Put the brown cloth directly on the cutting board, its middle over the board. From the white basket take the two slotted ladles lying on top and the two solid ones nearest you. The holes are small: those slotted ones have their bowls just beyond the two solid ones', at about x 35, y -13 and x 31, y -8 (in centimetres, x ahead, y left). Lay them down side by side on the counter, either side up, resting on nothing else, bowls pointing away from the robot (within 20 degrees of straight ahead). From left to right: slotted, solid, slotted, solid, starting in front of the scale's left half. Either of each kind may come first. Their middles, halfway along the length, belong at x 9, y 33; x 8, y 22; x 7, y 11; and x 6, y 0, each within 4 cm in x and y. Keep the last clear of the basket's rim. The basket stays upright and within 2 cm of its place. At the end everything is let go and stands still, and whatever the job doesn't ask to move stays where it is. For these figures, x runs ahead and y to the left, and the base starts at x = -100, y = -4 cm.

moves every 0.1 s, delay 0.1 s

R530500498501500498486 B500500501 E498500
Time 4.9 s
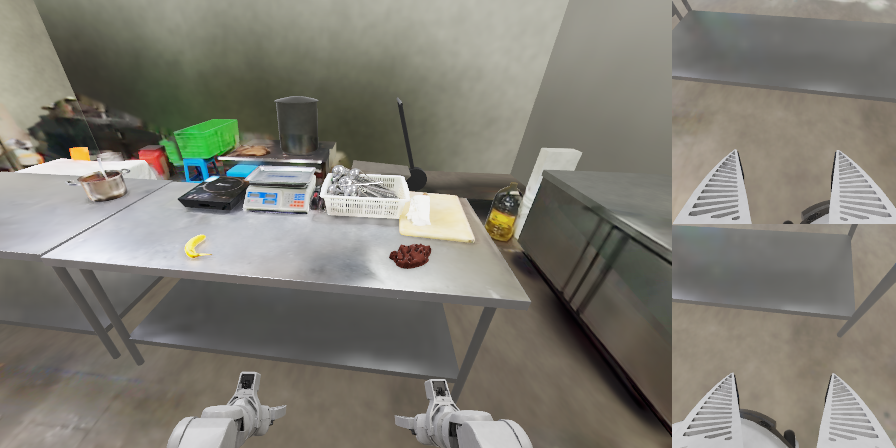C531 R562718346499590544600502500119e555610232 L445714352497585552600502502119e439610232 E500530

R560502496502499496486
R578503495502499495479
R577504493502498495487
R577501494502498495479
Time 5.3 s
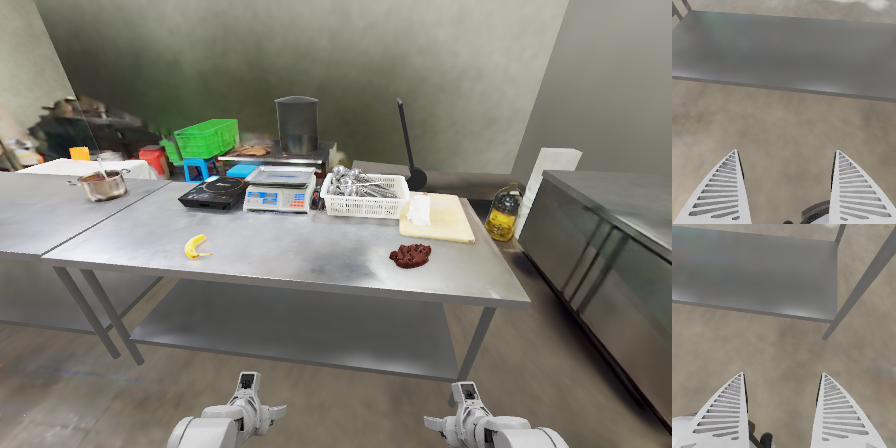C531 R587718345503588547600497501089e565610231 L445714352497585552600502502119e439610232 E500530

R577499494502498495487
R576492496503498494480
R575487497503498494487
R572481498503497494480
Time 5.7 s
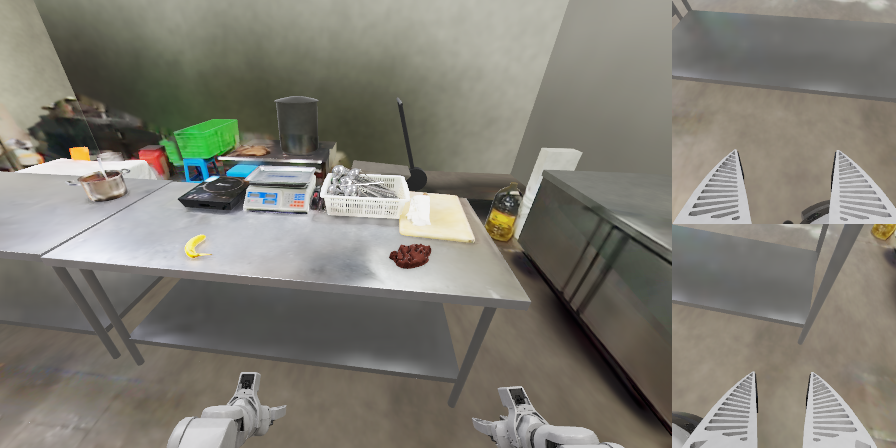C531 R617715345507586551599489503060e579608230 L445714352497585552600502502119e439610232 E500530

R570477500503496494488
R554479500503497495489
R539484499502498497500
R543478500502497497486
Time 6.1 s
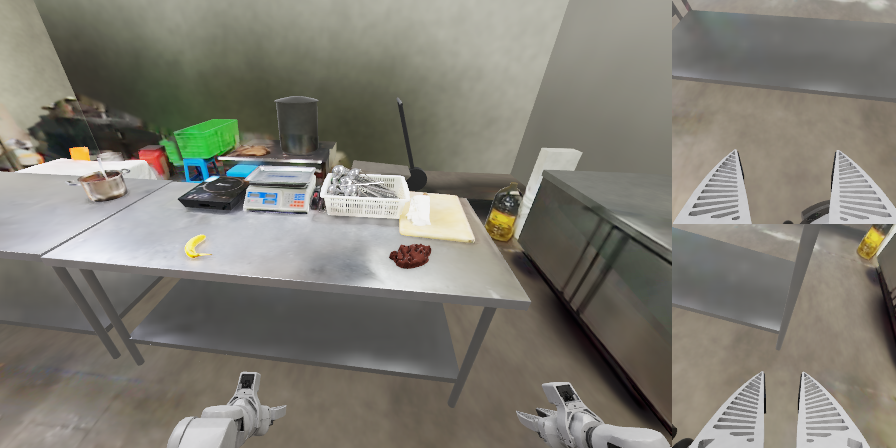C531 R639707346510583555598483507043e591605230 L445714352497585552600502502119e439610232 E500530

R558469502503496495488
R564460504504495493488
R561456505504495493494
R556450507504494493494
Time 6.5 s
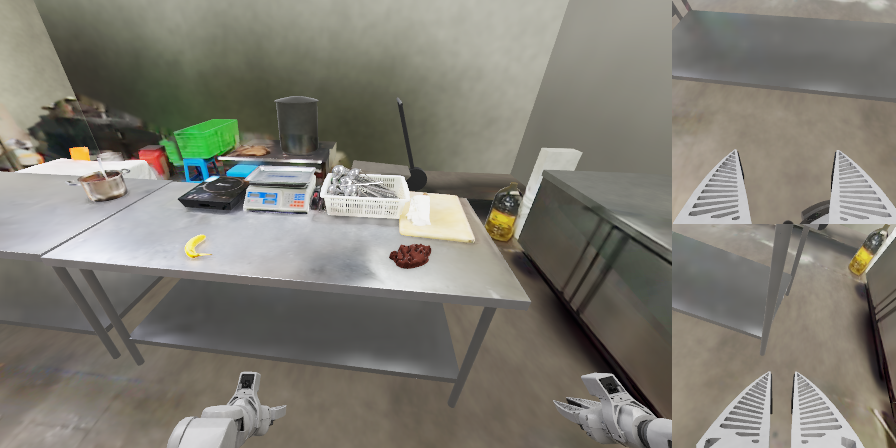C531 R662692348513579560596475511024e601600231 L445714352497585552600502502119e439610232 E500530

R552447507504493494500
R538457506503495495500
R526469504501496496500
R526464505502495496500
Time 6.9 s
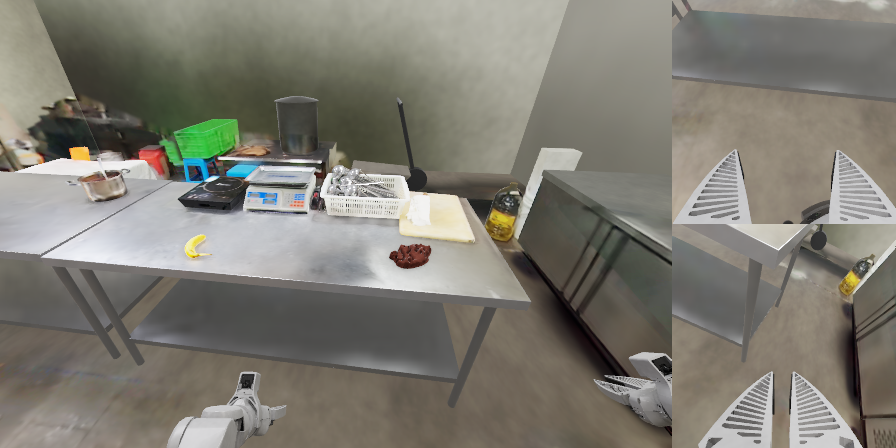C531 R677675351514576564593468517021e611593233 L445714352497585552600502502119e439610232 E500530

R536449508503494494500
R537440510504493493500
R534435511504491493500
R528432512503490492500
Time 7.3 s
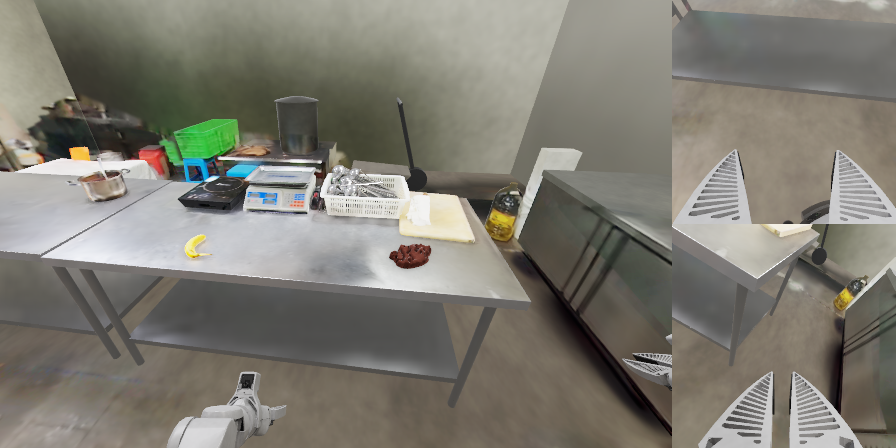C531 R691653355513571569588460524021e618586235 L445714352497585552600502502119e439610232 E500530

R524429513503490491500
R518429513503490491500
R516429512503490492500
R515429513502490492500
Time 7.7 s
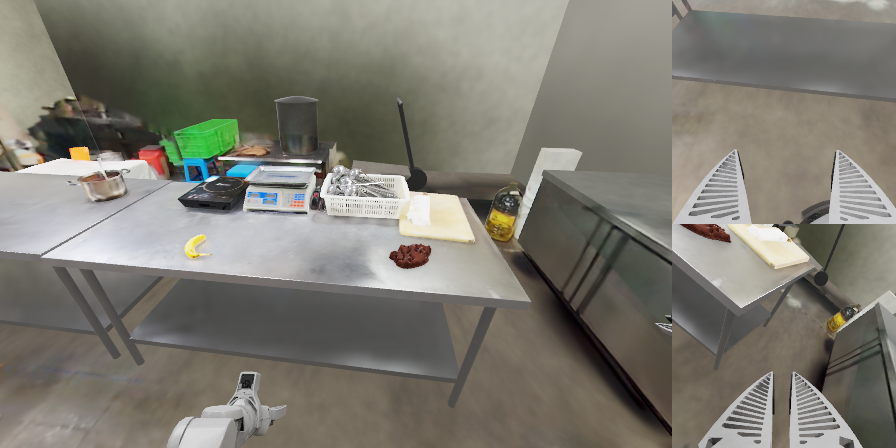C531 R699624361511566574579449534021e625576240 L445714352497585552600502502119e439610232 E500530

R515427514503490491500
R510451511503494494500
R504480505501498498500
R500497501
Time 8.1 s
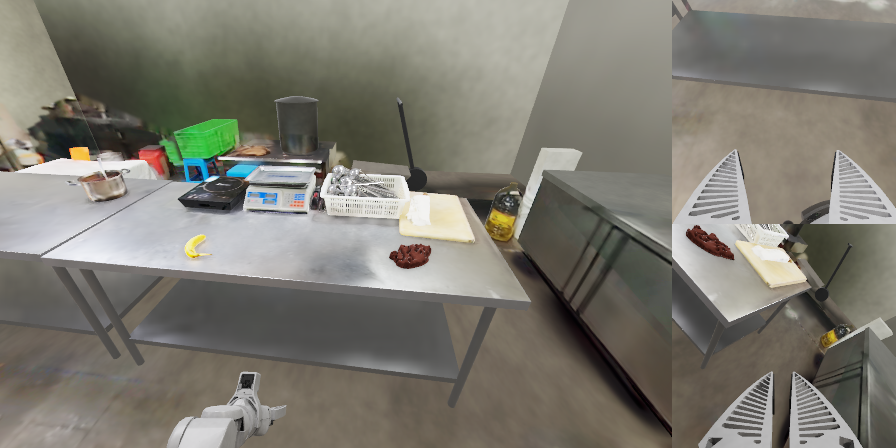C531 R703606364509564577572443539021e630568245 L445714352497585552600502502119e439610232 E500530

hold
hold
B505499505
B510498510
B514497514
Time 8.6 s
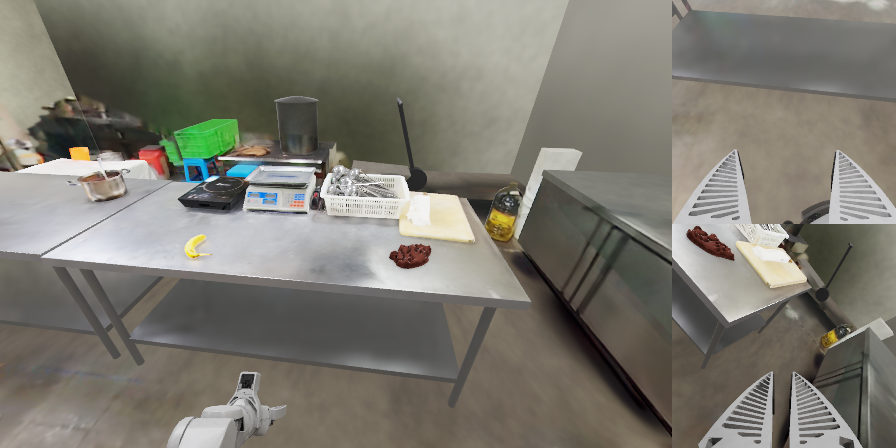C531 R702606365509564577572443539021e630567247 L444714352497585552600502502119e439610232 E500530

B518496516
B520495516
B521494517
B521494516
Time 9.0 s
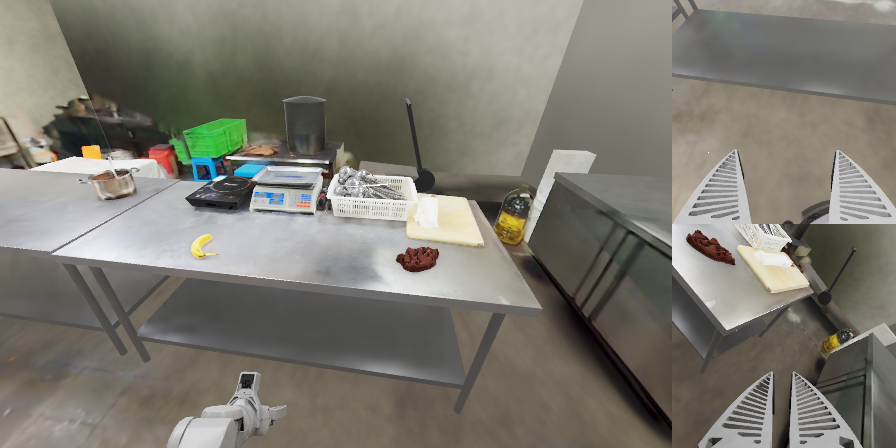C530 R699603362509564577572443539021e626565243 L441711349497585552600502502119e435608229 E500530

B521493516
B521493516
B521493517
B521493517
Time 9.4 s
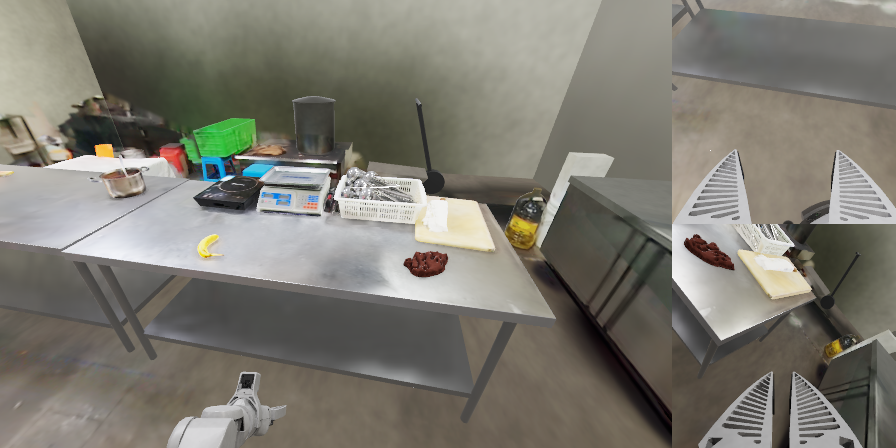C530 R704607364509564577572443539021e631569245 L446715351497585552600502502119e440612231 E500530

B521494517
B521494516
B521494516
B521494516
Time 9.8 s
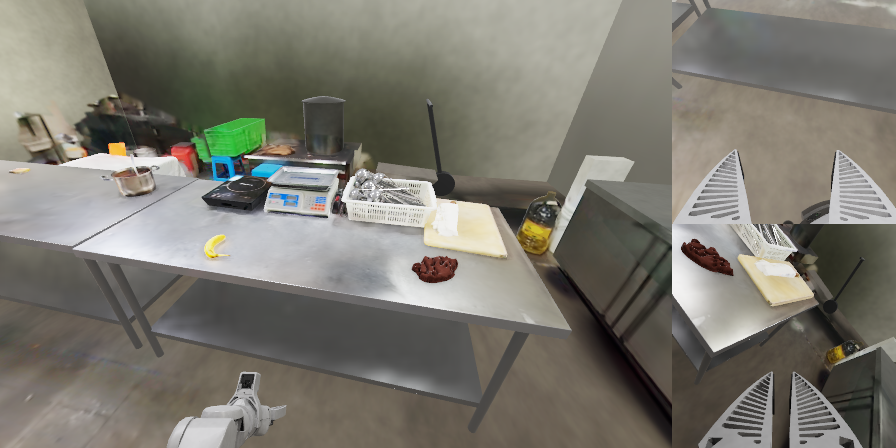C530 R703604364509564577572443539021e629566245 L445712353497585552600502501119e438609233 E500530

B521493516
B521493517
B521493517
B521493517
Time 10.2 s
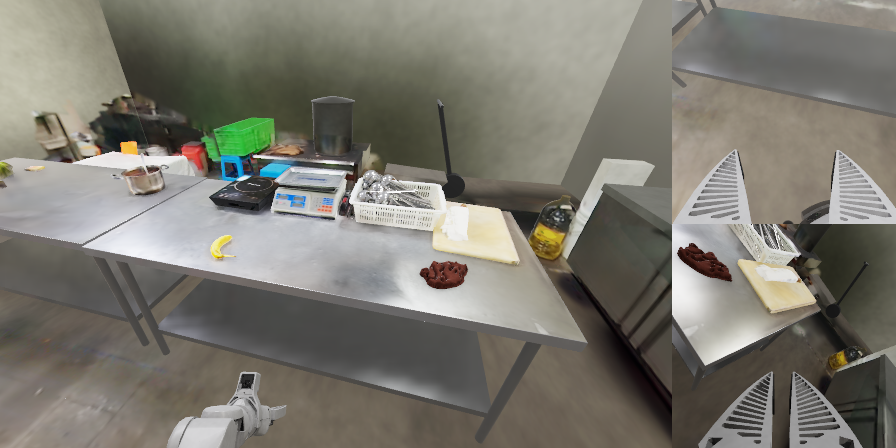C530 R701605364509564577572443539021e627567246 L443713352497585552600502502119e437609232 E500530

B521493517
B521493516
B521493516
B521494516
